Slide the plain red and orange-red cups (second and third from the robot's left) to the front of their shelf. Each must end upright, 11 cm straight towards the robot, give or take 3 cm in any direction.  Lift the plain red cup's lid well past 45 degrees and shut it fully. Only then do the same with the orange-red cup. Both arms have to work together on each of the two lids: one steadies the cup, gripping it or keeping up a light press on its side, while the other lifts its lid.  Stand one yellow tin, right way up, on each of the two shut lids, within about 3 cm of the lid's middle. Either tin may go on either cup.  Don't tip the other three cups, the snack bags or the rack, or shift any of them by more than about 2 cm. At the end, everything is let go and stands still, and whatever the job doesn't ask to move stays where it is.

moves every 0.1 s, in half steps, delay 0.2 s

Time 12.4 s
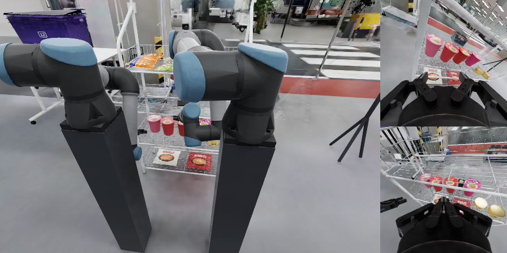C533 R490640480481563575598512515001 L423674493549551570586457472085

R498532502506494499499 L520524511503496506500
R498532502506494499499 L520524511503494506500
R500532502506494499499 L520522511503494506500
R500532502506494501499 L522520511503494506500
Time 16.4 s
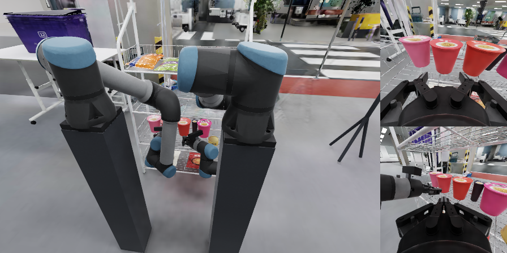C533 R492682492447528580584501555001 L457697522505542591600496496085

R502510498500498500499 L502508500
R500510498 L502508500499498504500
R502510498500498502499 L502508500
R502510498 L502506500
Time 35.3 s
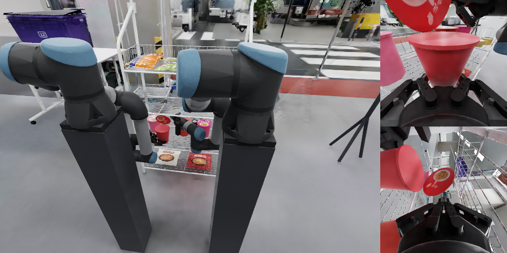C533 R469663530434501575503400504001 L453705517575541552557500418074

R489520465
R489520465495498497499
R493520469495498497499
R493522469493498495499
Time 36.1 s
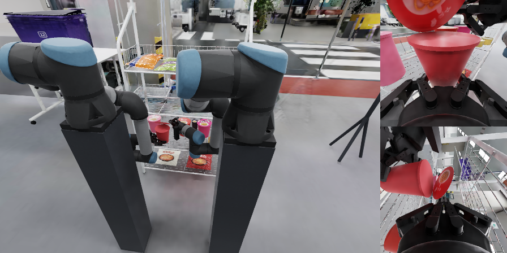C533 R467669522434507575498400508001 L453705517575541552557500418074

R490516487495498497499
R490520485495498497499
R490520487
R490520487
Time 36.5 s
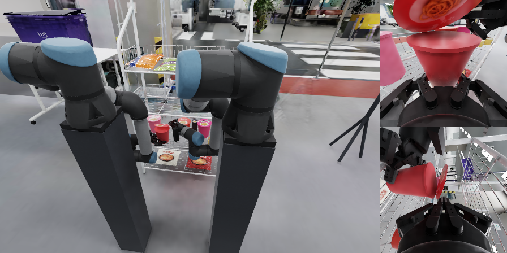C533 R466672521434510575496401510001 L453705517575541552557500418074

R490522489498498498499
R492522489
R493516491
R493516491
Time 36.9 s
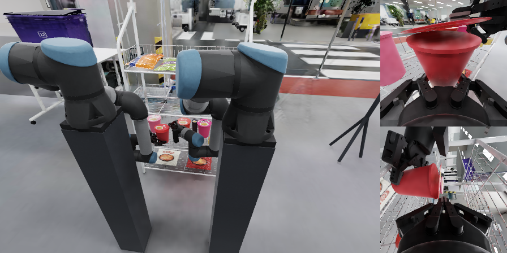C533 R466674520434511575495401510001 L453705517575541552557500418074

R493516491
R493516493
R493510493
R493510491
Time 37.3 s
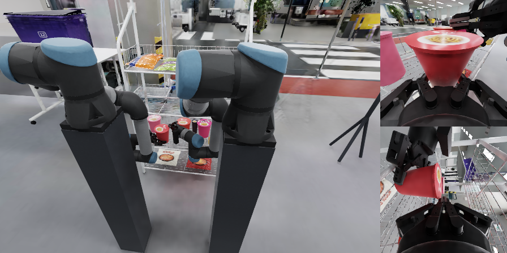C533 R466676520434511575495401510001 L453705517575541552557500418074

R498498486
R501490482
R505484479
R502490488
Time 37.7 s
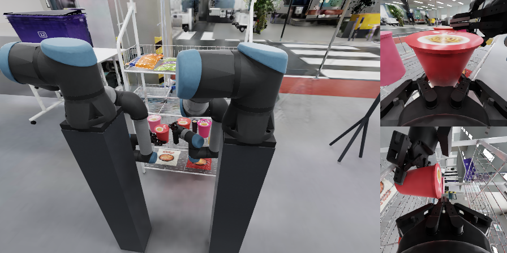C533 R466676519434511575495401510001 L453705517575541552557500418074

R499494496
R496498503
R496498503
hold
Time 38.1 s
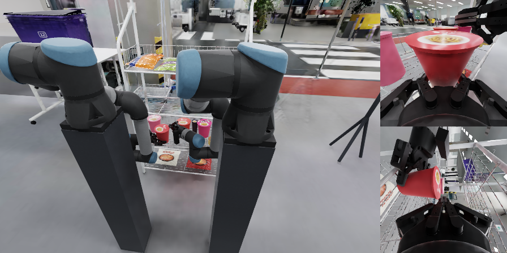C533 R467674517434512574495401511001 L453705517575541552557500418074

hold
hold
R509498495 L500500500500500500514
R521500491 L500500500500500500510
R530500487 L500500500500500500510
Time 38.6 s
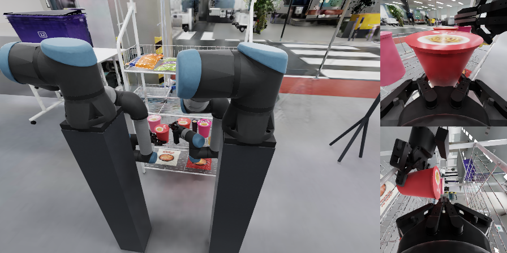C533 R466674517434512574495401511001 L453705517575541552557500418074

R531500489 L500500500500500500507
R531500489495506507499
R533502491492510511499
R535504491491512518499
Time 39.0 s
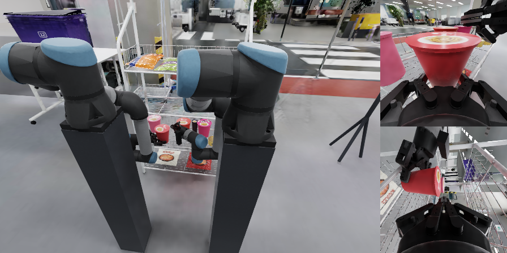C533 R471674515434512574495401511001 L453705517575541552557500418084

R525506492494506511499
R523508490490510516499 L495498497
R524512488487514520499 L493496495
R527510490487516522499 L491496493
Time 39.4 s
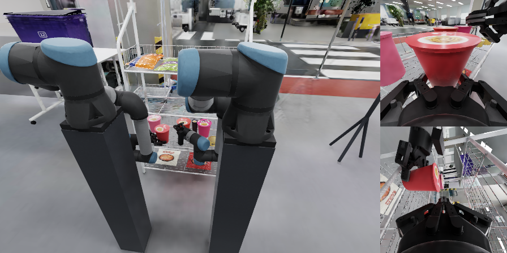C533 R475674514437510577504401516001 L453705517575541552557500418084

R528514488488514524499 L491496495500498500500
R530514487486516526499 L489494494
R526514486487514522499 L489494496
R526512486487516522540 L489494494500496500500
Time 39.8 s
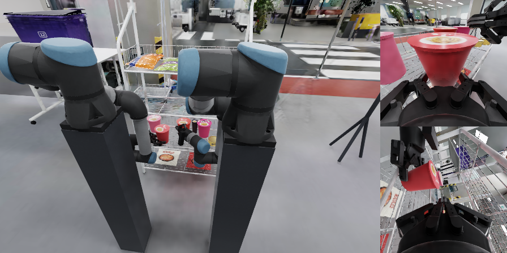C533 R480675512442507581519404522001 L452705516575541552557500418084

R528514486486516524540 L487494494
R524512488487514522540 L489496496
R524514486485514523540 L489494496
R526514486486516524540 L489494494500498500500
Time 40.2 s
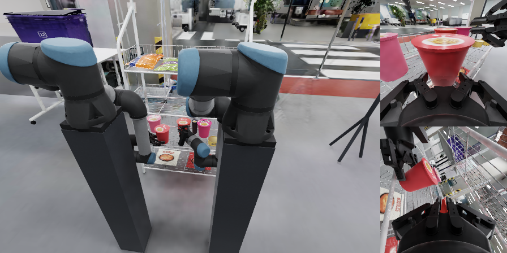C533 R484677511449506586535411527020 L450704514574541554559500419084

R524514486487516522540 L489494494
R522512486487516522534 L489496496500496500500
R524514484486516526521 L489496494
R520512485488514524509 L489496496
